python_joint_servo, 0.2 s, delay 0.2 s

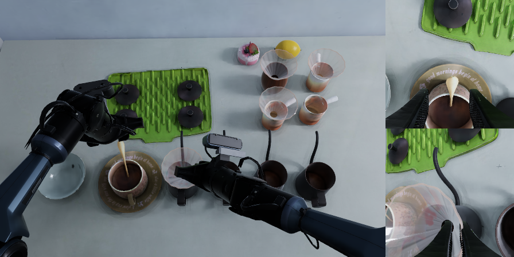R joints 57 97 -57 -29 20 87, 260 33 123, 48 41 -78, 4 -90 -44, 7. L joints -16 88 -67 5 62 -30, 321 240 162, 23 5 -97, 23 -97 0, 40. Camera -1 6 862, 44 6 -90, 5 -100 -4
right.servo_j([0.990, 1.692, -0.998, -0.514, 0.353, 1.519])
right.gripper.move(0.007)
left.servo_j([-0.286, 1.544, -1.174, 0.095, 1.091, -0.528])
left.gripper.move(0.040)

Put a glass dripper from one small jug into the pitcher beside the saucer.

right.servo_j([0.989, 1.714, -0.953, -0.578, 0.283, 1.585])
right.gripper.move(0.000)
